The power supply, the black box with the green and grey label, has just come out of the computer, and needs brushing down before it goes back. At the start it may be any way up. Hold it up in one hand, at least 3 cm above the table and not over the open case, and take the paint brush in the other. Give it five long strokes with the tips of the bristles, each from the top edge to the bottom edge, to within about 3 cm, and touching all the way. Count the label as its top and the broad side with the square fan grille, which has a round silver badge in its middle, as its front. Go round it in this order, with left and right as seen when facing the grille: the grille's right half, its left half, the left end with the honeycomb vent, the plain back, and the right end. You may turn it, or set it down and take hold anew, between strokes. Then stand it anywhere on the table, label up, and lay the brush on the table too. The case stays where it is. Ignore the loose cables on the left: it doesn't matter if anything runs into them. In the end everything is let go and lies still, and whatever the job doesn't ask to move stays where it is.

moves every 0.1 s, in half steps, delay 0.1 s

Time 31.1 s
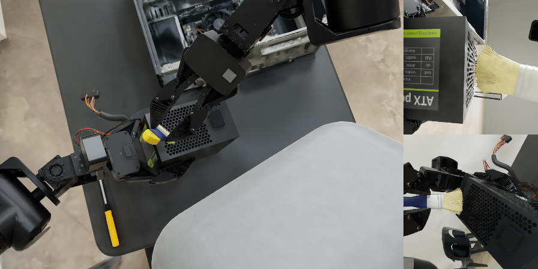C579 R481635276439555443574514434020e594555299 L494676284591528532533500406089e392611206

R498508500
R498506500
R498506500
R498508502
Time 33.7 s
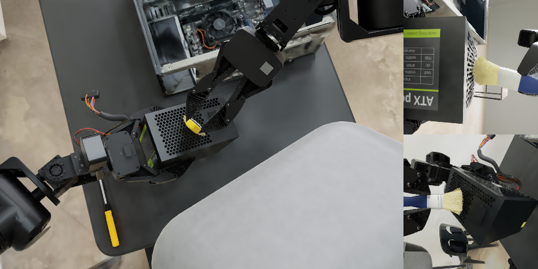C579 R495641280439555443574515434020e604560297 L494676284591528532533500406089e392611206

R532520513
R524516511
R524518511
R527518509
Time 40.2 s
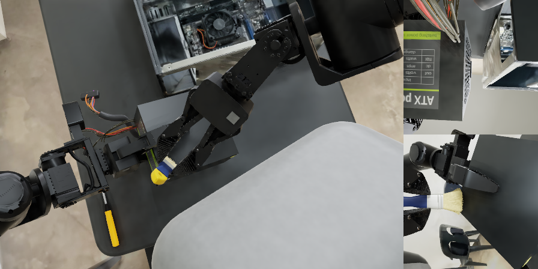C579 R482644264439555443574514434020e592556300 L493676285588528539526404509089e392610206

R500500500
R500500500 L502496500
L502496500
hold
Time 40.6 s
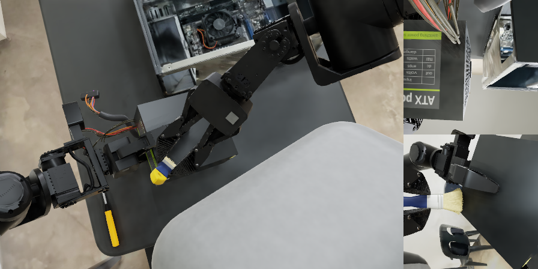C579 R482644264439555443574514434020e592556300 L493676285588528539526404509089e392610206

hold
R500502500
R502504500
R511508504
R523510509
R530514512
R533516511
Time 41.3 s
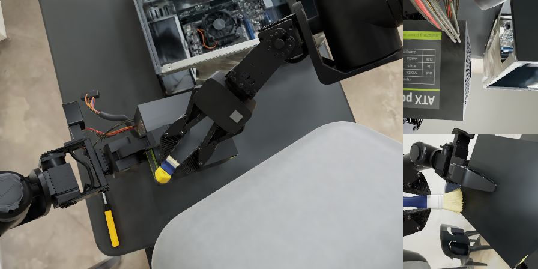C579 R485645265438555443574515434020e594557300 L493676285588528539526404509089e392610206

R533516511
R531514510
R529518510
R531518510
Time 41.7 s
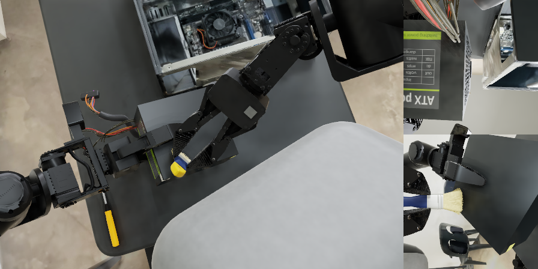C579 R489646266438554443574515434020e598558299 L493676285588528539526404509089e392610206

R535520511
R534522513
R526518511
R526518511
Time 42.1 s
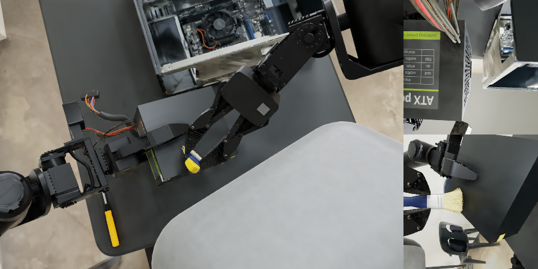C579 R494648268438554443574515434020e602560298 L493676285588528539527404509089e392610206

R532520513
R536522513
R536522513
R528516512
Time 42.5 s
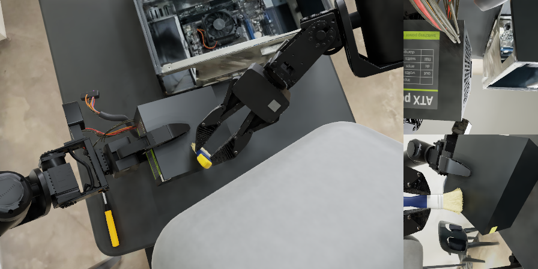C579 R499649269438554443574515434020e606561297 L493676285588528539527404509089e392610206

R528516512
R532516513
R536516513
R536516513
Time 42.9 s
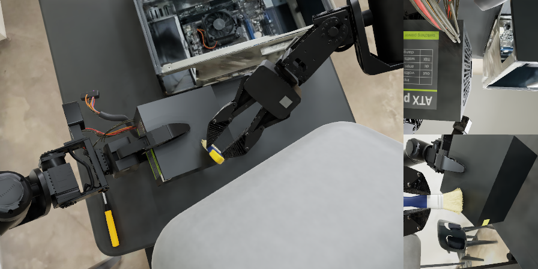C579 R503650271438554443574515434020e609562295 L493675285588528539526404509089e392610206

R526514511
R524514511
R528514512
R534516513
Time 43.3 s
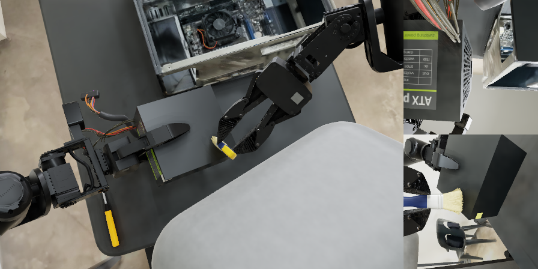C579 R507652273439555443574515434020e612563294 L493675285588528539526404509089e392610206

R525512509
R523510509
R525510509
R534464513
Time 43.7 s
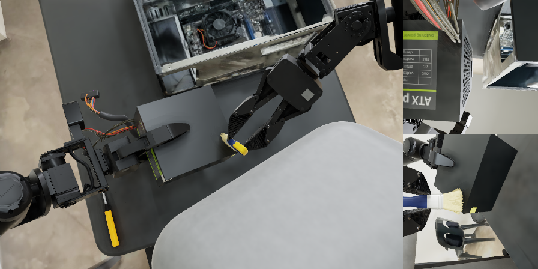C579 R512653275439555443574514434020e616563290 L493675286588528539526404509089e392610206

R542418514
R520430512 L498506498
R503478507 L496508497
L496508497
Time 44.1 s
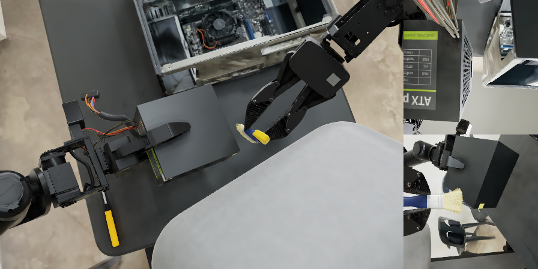C579 R518643277439555443574514434020e622560285 L494675286588527539526404509089e392610206

R500504498 L498506498
R500500500 L498506498
L498504498
hold
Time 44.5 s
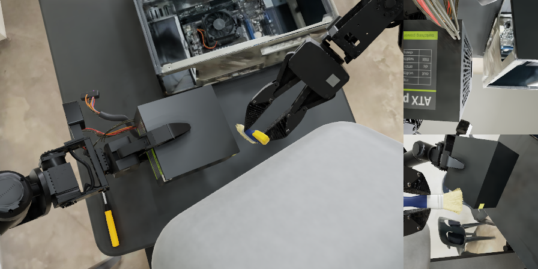C579 R518644276439555443574514434020e622560285 L494675285588527539526404509089e392610206

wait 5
R501484504 L500500502509504504490
R504468509 L500500502517506507490
R489460516 L502492502538512512490
R472460519 L504488501558518518490
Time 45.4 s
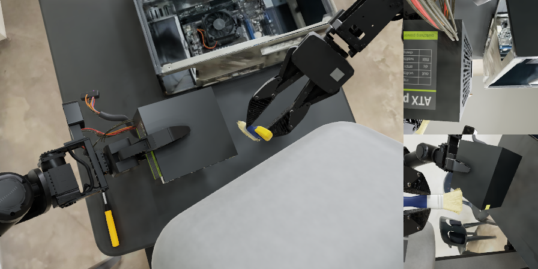C579 R517638278439555443574513434020e621558285 L493676285588528539533406493089e392610205

R449470518 L506486499571522522490
R436480516 L506486499578524526490
R429484508 L509486498580524526490
R428484504 L509490494582524527490
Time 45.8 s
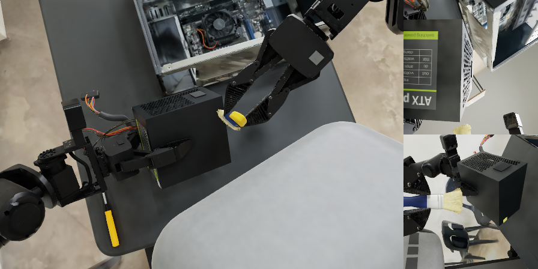C579 R505633281439555443574514434020e613553289 L493675286590524537543433440089e392611204

R429484496 L507492493582526527490
R431484488 L505494495580524526490e511526488
R436482481 L502494498582524527490e514530491
R439482478 L504490503583524525490
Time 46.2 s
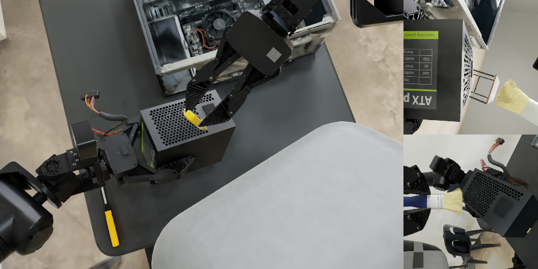C579 R493629280439555443574514434020e603549293 L494675283592523533537481409089e393614203

R453486482 L501490506585524525490
R462490484 L501492506585522525490
R479496494 L501492506583522525490
R491500496 L501490506583524525490
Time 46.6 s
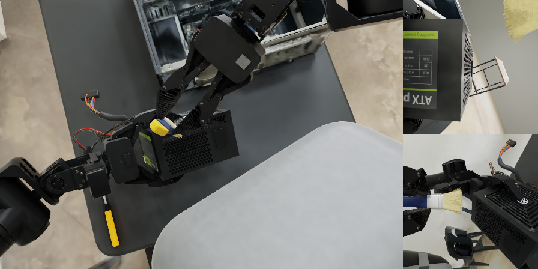C579 R484626276439555443574514434020e595546295 L494676282593524528512550414089e396618204

L500488508585524523490e511520508
L500484512585524523490e509516504
L500484512583524523490
L500482510586524521490
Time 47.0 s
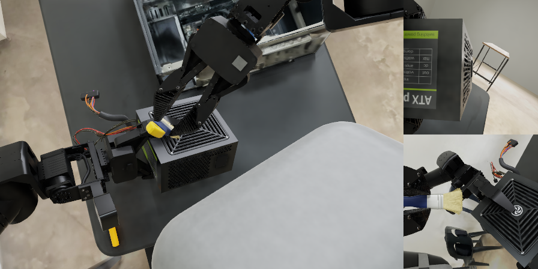C579 R483627277439555443574514434020e595546295 L494678282592529525483589459089e397620205

L505478507586526521490
L507480504583526523490
L505480505584526521490
L507482504584528521490
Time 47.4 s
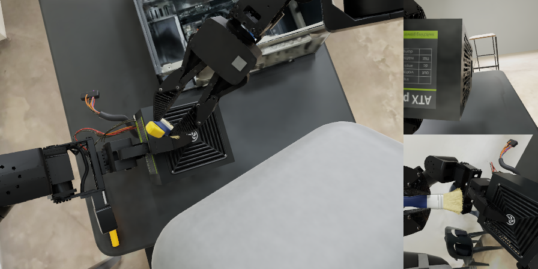C579 R483627277439555443574514434020e595546295 L493678283591533525461590522089e396619203

L506484501583528523490e500498471
L508482502583528523490e500500469
R498508500 L508482502583526523490
R494516499 L508484502583528523490
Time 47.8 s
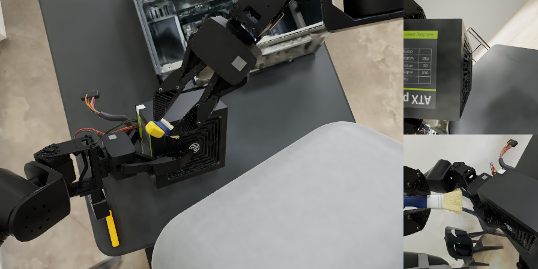C579 R483627277439555444574514434020e594547295 L492678284588537529455550574089e396618199

R493528496 L509486496573526521490
R493534495 L509488494564524517490
R495532495 L507490495543518511490
R495526495 L507492497525510505490
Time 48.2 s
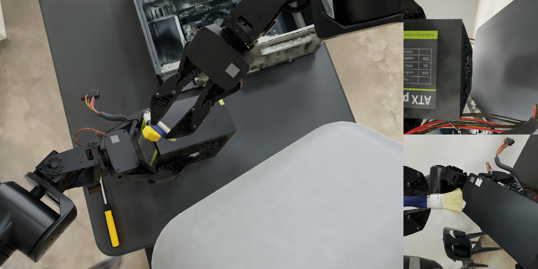C579 R481633276439555444574514434020e592549297 L493678284588536531464506593089e396618196

R498514498 L507490497514506501490
R500506498 L509490496507504497490
L507492497
L507490497
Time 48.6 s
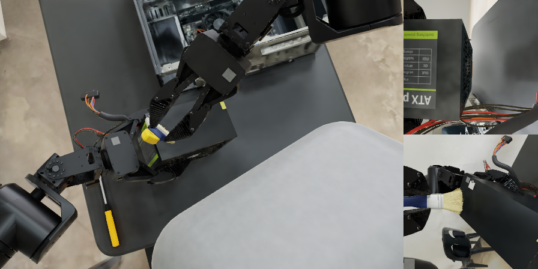C579 R481635276439555443574514434020e590550298 L493678284588536532466500594089e396619196

L507490497
L507488497
L505492497
L504496499
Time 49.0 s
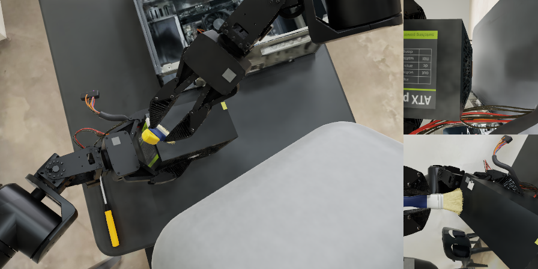C579 R481635276439555443574514434020e590550298 L493677284588535532466499594089e396619196

L502496498
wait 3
R500502500
R500506500
R500508500
R498508500
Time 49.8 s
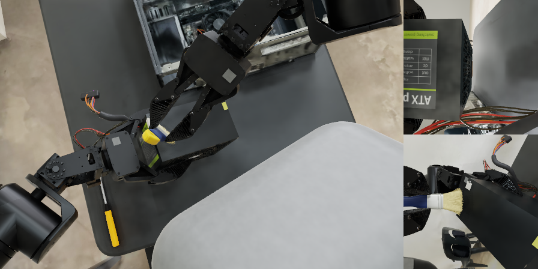C579 R481636276439555443574514434020e590551298 L493677284588535531467499594089e396619196

R498508500
R498506498
R498506500
R498506500
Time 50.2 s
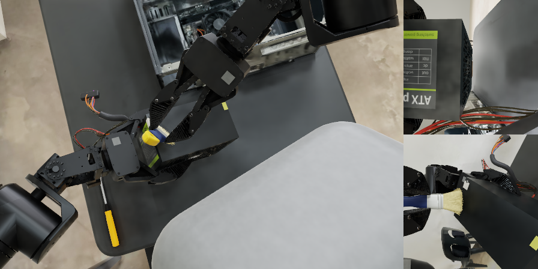C579 R481637276439555443574514434020e590551299 L493677284588535531467499594089e396619196

R498506500
R500500500
R500500500
hold
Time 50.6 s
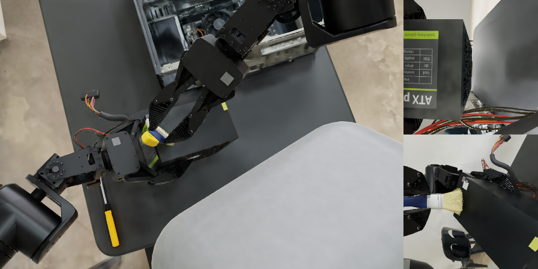C579 R480637276439555443574514434020e589552299 L493677284588535531467499594089e396619196

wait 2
R502502500
hold
R511506504
R523510509
R531512510
R529514510
R529514510
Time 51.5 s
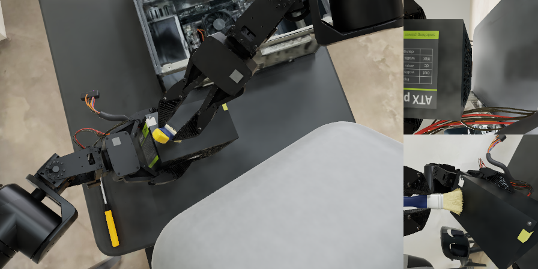C579 R485639277439555443574514434020e593553299 L493677284588535531467500594089e396619196

R527514509
R528514512
R530516512
R530516512
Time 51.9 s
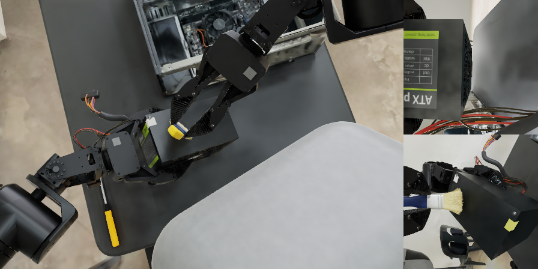C579 R490640279439555443574515434020e596554298 L493677284588535531467500594089e396619196

R530516512
R525516509
R525516509
R529516510
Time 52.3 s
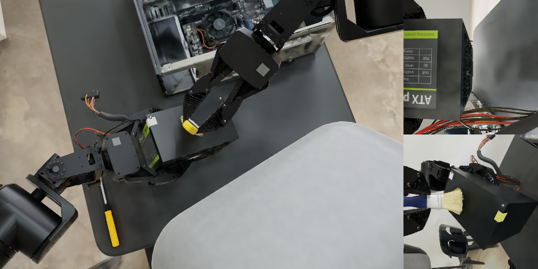C579 R494642280439555443574515434020e600556297 L493677284588535531467500594089e396619196

R533518511
R533516511
R525512509
R525512509
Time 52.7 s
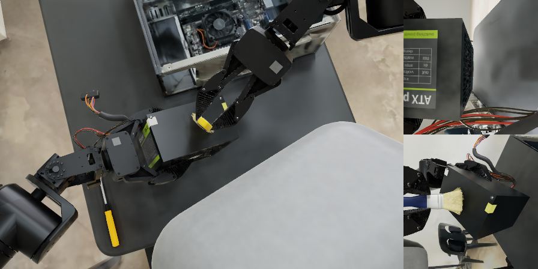C579 R499644282439555443574514434020e603557296 L493677284588535531467499594089e396619196

R528512512
R532514513
R530512512
R521512508
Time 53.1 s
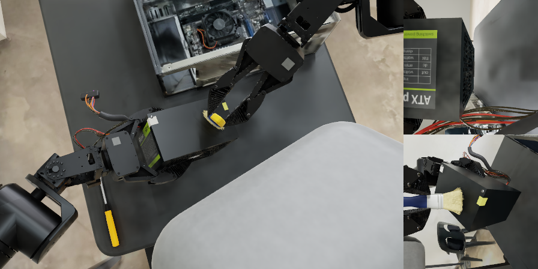C579 R504646284439555443574514434020e606558296 L493676284588534531467499594089e396619196

R519514508
R523514509
R530516512
R523510509
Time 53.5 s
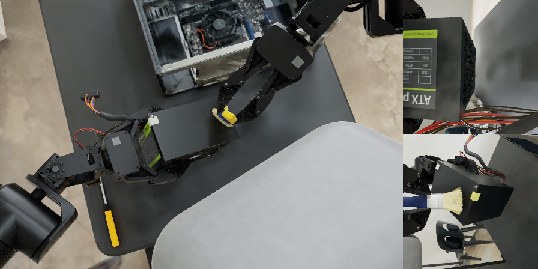C579 R508648285439555443574514434020e608560295 L493677284588535531467499594089e396619196

R519508508
R519510506
R529468510
R536422513
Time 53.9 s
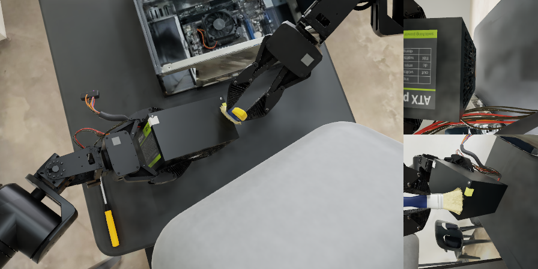C579 R514648286440555442574513434020e612560293 L493677284588535531467499594089e396619196

R520434514
R505480507
hold
hold
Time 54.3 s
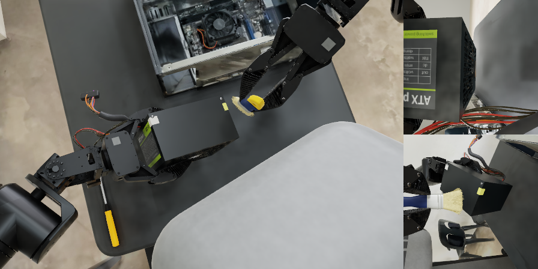C579 R516640288439555443574514434020e616557289 L493677284588535531467499594089e396618196

hold
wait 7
R504490501492506498490 L483484495492490498490
R508482502486514497490 L465468489487480495490
R512486500473528493490 L439446478480472496490
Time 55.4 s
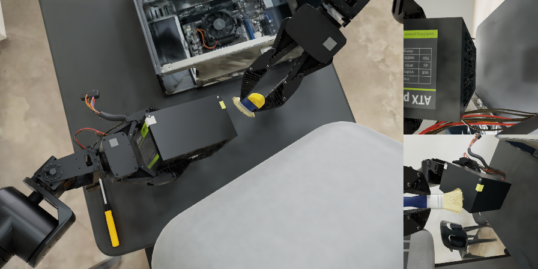C579 R516639288437553444571510430020e618558287 L490673283587534536460505591089e393610194

R513494496459540490490 L422434470474466497490
R515504495451546490490 L409426464464468505490
R515506495449548490490 L406426459455470509490
R513512496449550490490 L414448458450482527490
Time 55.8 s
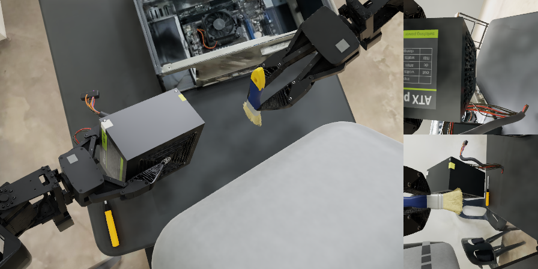C579 R519639288423541451544479413020e625559281 L473659277576545547438528574089e389580190

R511514494451550490490 L424470462447492540490
R512520492449548490490 L456496477459504543490e523410529
R511522494449548490490 L481514494471514543490e502474560
R511526496449550490490 L501536496478518538490
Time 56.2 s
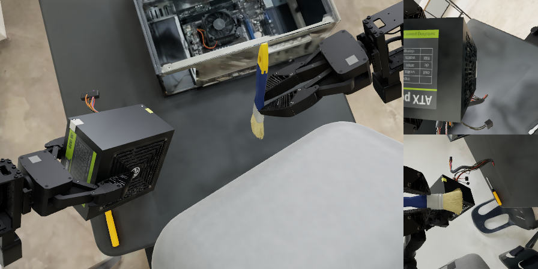C579 R521643288411532469509445417020e632562274 L463659270558577527429532563089e393555197

R511528494449550490490 L507542505484518538490
R512530492447548489490 L521570506483526546490
R512532492447548489490 L532596502481534555490
R512536492449548488490 L545612501485538554490
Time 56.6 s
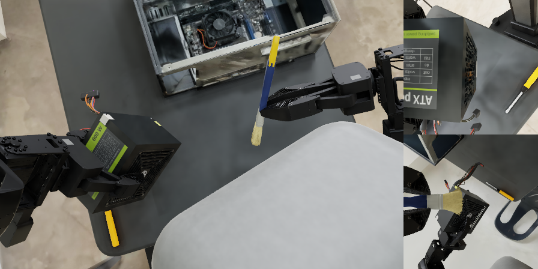C579 R523650288406532491478419446020e635562269 L466672272533594510431517570089e402552226

R512540492449548488490 L547618499488540551490
R512542492449548490490 L538610502492534541490
R512544492449550490490 L532596504496528532490e608576615
R512544492449550490490 L518574504498518522490e562576567
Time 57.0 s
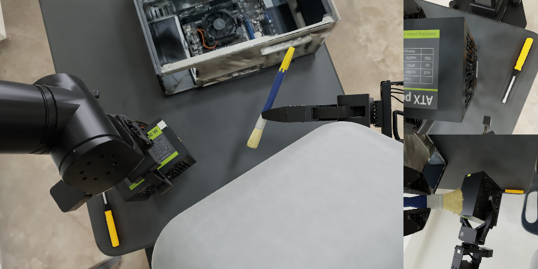C579 R526658289409539510460410484020e637563267 L474691272508600501444503582089e425554260

R510546490449548492490 L514558503497512514490
R508550491449548492490 L503540505498506508490
R508552491449550492490 L495528505e490544508
R508552489449550492490 L491520504e476542499
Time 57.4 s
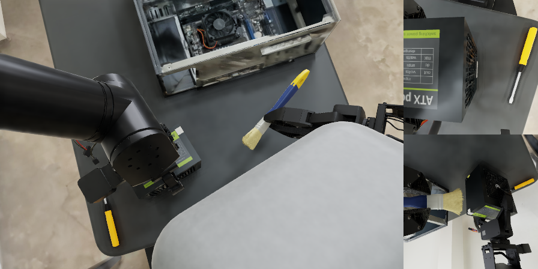C579 R529669288419553526456416533020e639569265 L477702271500600500449500586089e433565269

R506554489449548492490 L495516503
R504554491449548492490 L497508505
R503552495451548492490 L493502507
R501552496453548493490 L493500507e483518495
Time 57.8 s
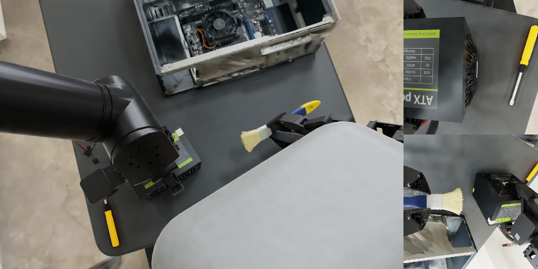C579 R533682286435570529470441575020e642583260 L477704271500600499449501586089e430570269

R500554500453550493490 L493500507e479522494
R496566501452550495490 L495502505
R497576504454550495490 L495500505
R501582504458546494490 L493500505
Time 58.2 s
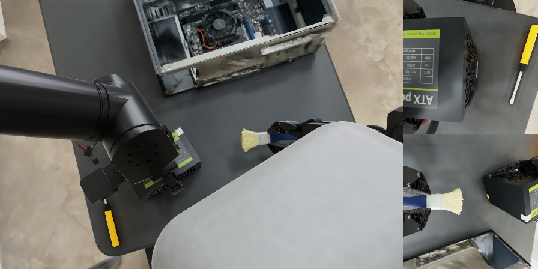C579 R535700284453586520503479598020e639611251 L477704272500600499449500586089e428572268

R499578506462540495490 L493500503
R498566508472530496490 Le483518495
R498554510482520498490 Le483520495
R500540508492510498490
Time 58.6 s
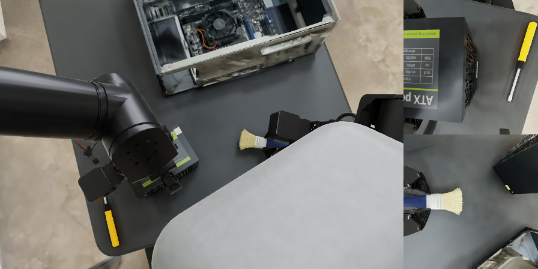C579 R536713284459590511523498597020e632627247 L475704272499600500449500586089e427573268

R499530504
R498520502
R498516502
R497506504
